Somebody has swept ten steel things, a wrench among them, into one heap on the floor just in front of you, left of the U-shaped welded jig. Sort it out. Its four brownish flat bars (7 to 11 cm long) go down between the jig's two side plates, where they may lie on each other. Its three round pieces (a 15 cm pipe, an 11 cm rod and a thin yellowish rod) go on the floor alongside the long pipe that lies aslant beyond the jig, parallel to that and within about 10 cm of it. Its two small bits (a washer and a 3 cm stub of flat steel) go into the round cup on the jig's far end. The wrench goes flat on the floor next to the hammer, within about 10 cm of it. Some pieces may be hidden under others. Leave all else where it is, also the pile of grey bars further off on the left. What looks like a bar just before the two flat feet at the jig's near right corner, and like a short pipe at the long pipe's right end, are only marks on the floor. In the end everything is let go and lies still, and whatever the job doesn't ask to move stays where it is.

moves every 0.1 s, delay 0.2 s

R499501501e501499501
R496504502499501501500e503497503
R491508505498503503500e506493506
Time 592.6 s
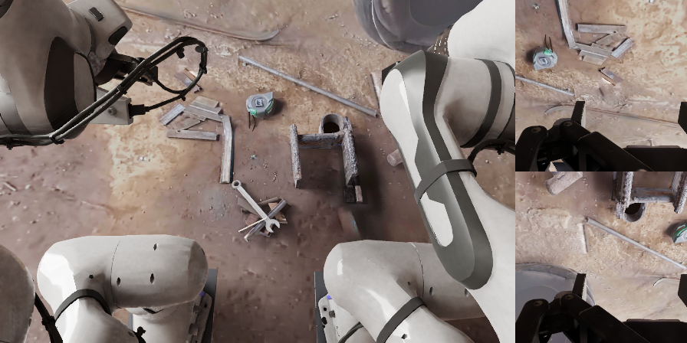C564 R568635362501588547400502499088e551590213 L434634365503588547400500506089e441591215

R485513509498505505500e510489510
R477518513497507507500e514484515
R471523516496509508500e517479521
R465527518495511509500e518475526
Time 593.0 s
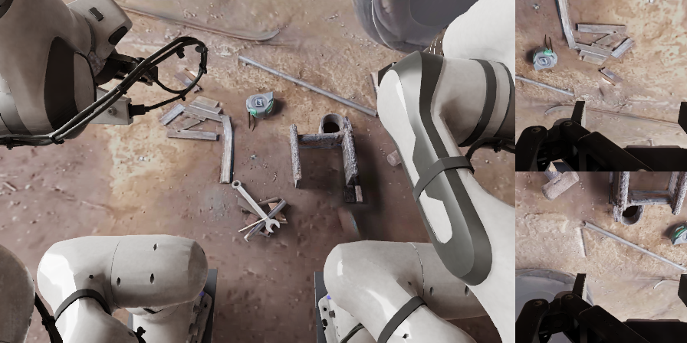C564 R566638362500589545400499501088e553589214 L434634365503588547400500506089e441591215

R460532518494512510500e519472532
R455536518493514510500e519470537
R451541516491515511500e518468542
R447544513490517511500e516468547
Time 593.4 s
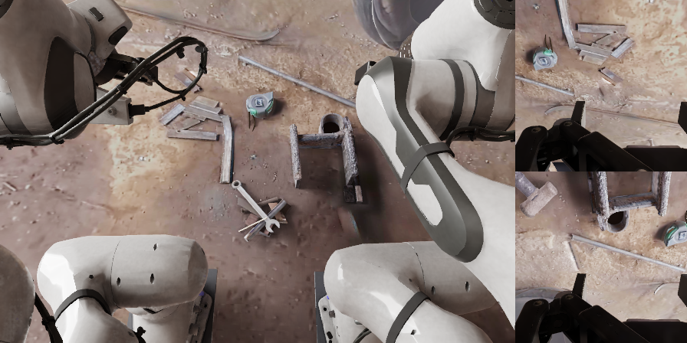C564 R556646366497591540401491512088e558583220 L434634365503588547400500506089e441591215

R444548510490518510500e513468551
R442550505489519510500e509470554
R440553500489520509500e505472556
R440555494489520508500e501474558
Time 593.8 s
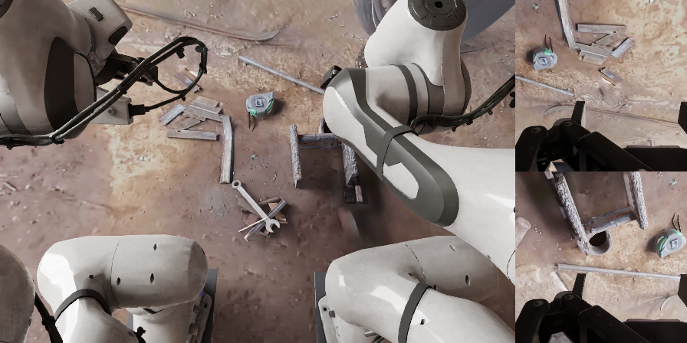C564 R542659368494595532406484529088e563575232 L434634365503588547400500506089e441591215

R440556489488521507500e497476559
R442557484488521506500e492479559
R444556479488522505500e487482558
R448556475489522503500e483485556
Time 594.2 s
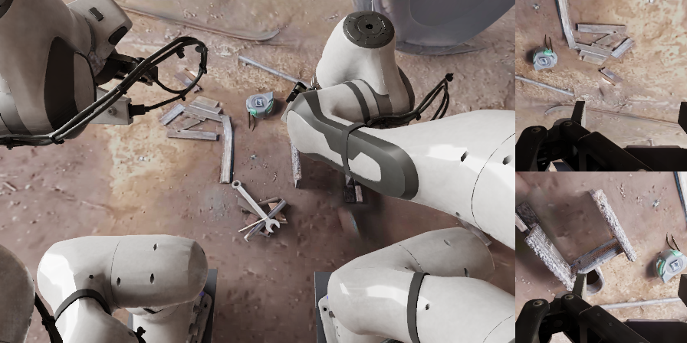C564 R524675366492597522414482548088e564568247 L434634365503588547400500506089e441591215

R451554471490522502500e480488554
R456553468490521501500e477491551
R461550466491520500500e474494547
R466547466492519499500e473496542
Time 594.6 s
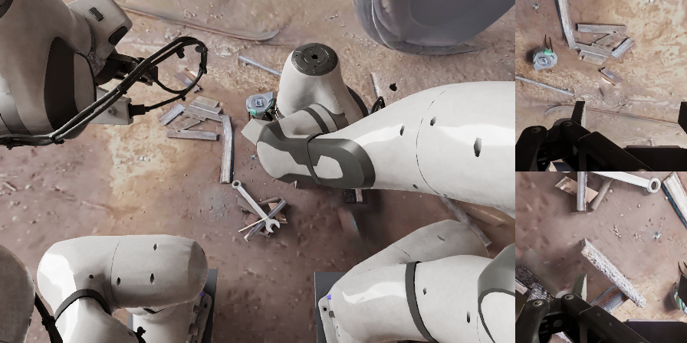C564 R510691357494599512426487566088e561564262 L434634365503588547400500506089e441591215

R470544466493518499500e472498538
R474540467494517499500e473500533
R479535469495516499500e475501528
R483530473496514499500e477502523
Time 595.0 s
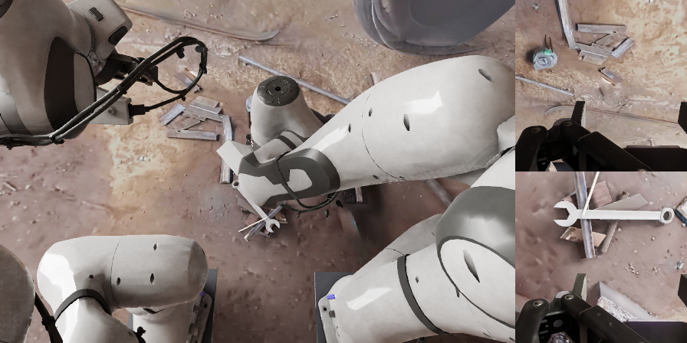C564 R500705347497600505439494579088e554563274 L434634365503588547400500506089e441591215

R486524477497512499500e481502518
R489518482498509499500e485502513
R492512488498507500500e490502509
R494506493499505500500e494501504
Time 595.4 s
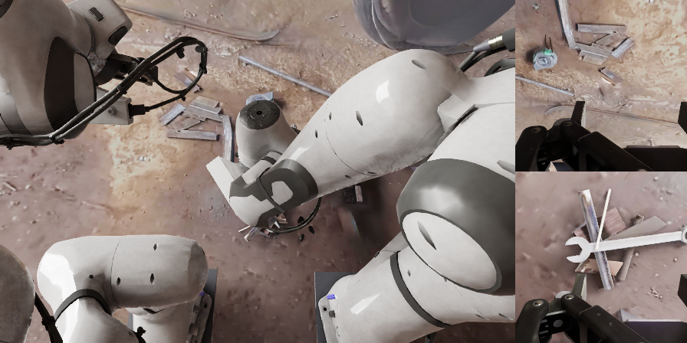C564 R496714338500600501449499586088e548563281 L434634365503588547400500506089e441591215

R496502497500504501500
R496500500500503501500
R496499500
R496499500
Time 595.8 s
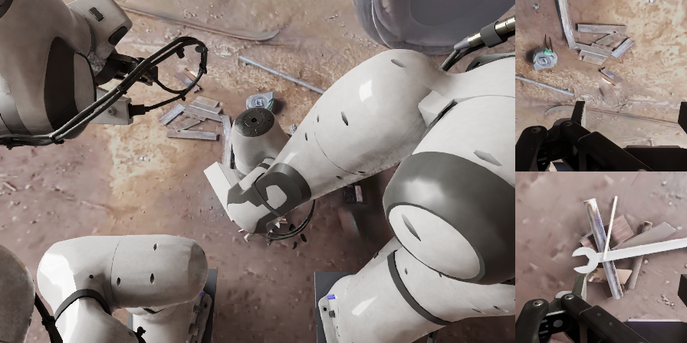C564 R495717336501600499451501587088e545563283 L434634365503588547400500506089e441591215

R496499500
R496499501
R497499501
R498499501
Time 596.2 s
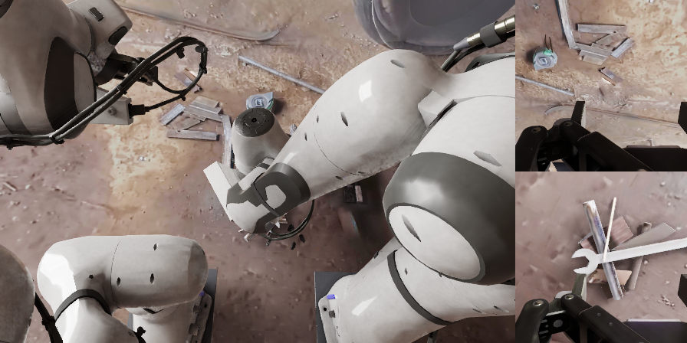C564 R495717336501600499453501588088e545563282 L434634365503588547400500506089e441591215

hold
hold
hold
hold
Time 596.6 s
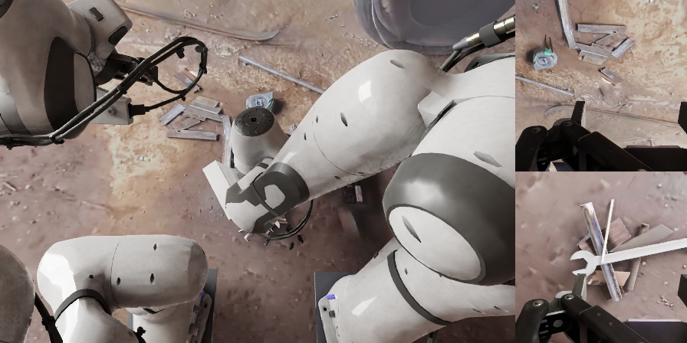C564 R494716336500600499453501588088e545563282 L434634365503588547400500506089e441591215

R495505497498502499486
R490511494496504498486
R480521489491508496460
R472530485487511494470
R471533485486511493460
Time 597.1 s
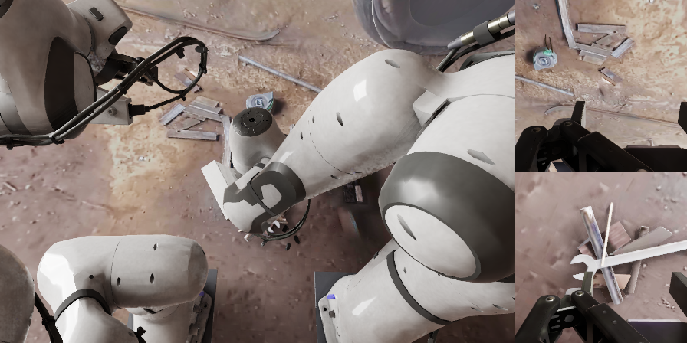C564 R493717335500600498456502590075e543564284 L434634365503588547400500506089e441591215

R472533486486510493462
R479527490488507494466
R486519493491505495475
R493511497494503496485
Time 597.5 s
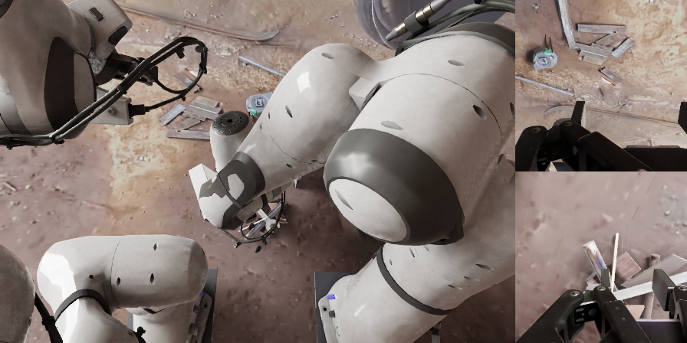C564 R484725331503599487466513593042e533567292 L434634365503588547400500506089e441591215

R497504498496502497494
R500500497497501498500
R501497497497500498500
R502497497
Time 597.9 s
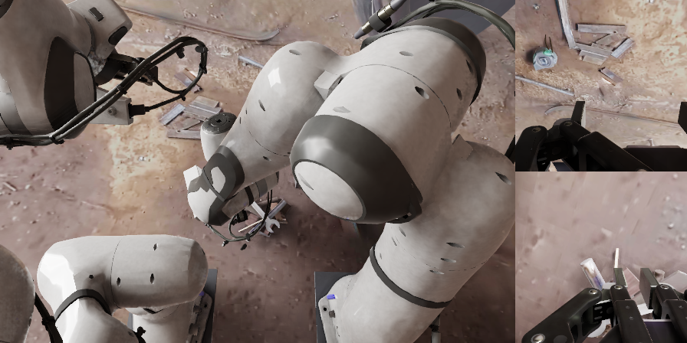C564 R481730330505598482470519594022e527570297 L434634365503588547400500506089e441591215

R502497497
R502497498
R502498499
R502498500
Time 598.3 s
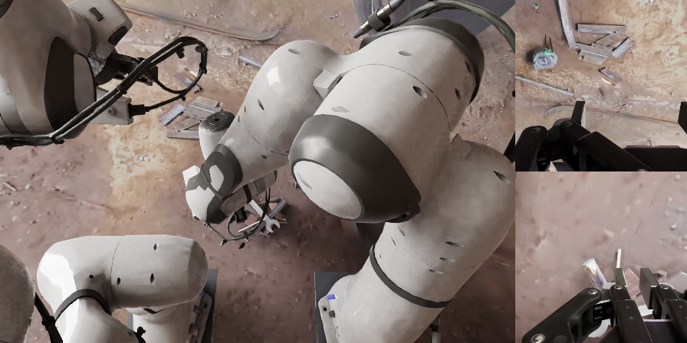C564 R481729330506598480470521593022e527570297 L434634365503588547400500506089e441591215

R502499500
R502499501
R501499501
hold
